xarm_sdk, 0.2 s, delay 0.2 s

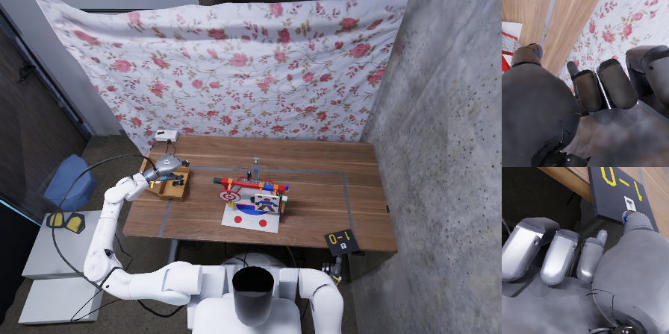R 236 -436 4, 96 -27 -2, 2 -2 100, 31, tips -41 -141 236, -40 -182 236, -13 -139 139, 5 -144 129, 24 -149 124. L 544 345 319, 40 -16 -90, 84 -34 43, 40, tips -59 143 226, -58 192 226, -25 148 130, -6 152 122, 13 163 111. Camera -184 -19 1426, 56 3 -82, 3 -100 -1
right.set_servo_cartesian([235.9, -435.5, 4.1, 91.3, -1.1, 74.1])
right.set_gripper_position(281)
right.move_thumb(-40.5, -140.8, 235.7)
right.move_index(-40.4, -182.4, 236.2)
right.move_middle(-12.9, -138.7, 139.4)
right.move_ring(4.9, -143.6, 129.3)
right.move_little(24.0, -148.7, 123.8)
left.set_servo_cartesian([543.9, 344.9, 319.4, 154.7, 0.0, 68.0])
left.set_gripper_position(362)
left.move_thumb(-58.9, 142.6, 226.1)
left.move_index(-57.7, 191.8, 226.2)
left.move_middle(-24.8, 147.8, 130.2)
left.move_ring(-5.6, 151.8, 121.9)
left.move_little(12.6, 162.6, 111.0)

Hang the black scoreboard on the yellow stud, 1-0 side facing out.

right.set_servo_cartesian([265.5, -446.2, 4.3, 91.4, -0.8, 75.0])
right.set_gripper_position(168)
right.move_thumb(-38.2, -145.5, 234.2)
right.move_index(-38.4, -176.5, 234.4)
left.set_servo_cartesian([543.8, 344.8, 319.1, 154.7, 0.0, 68.1])
left.set_gripper_position(387)
left.move_thumb(-58.6, 143.2, 226.0)
left.move_index(-57.7, 191.7, 226.2)
left.move_middle(-24.9, 147.9, 130.0)
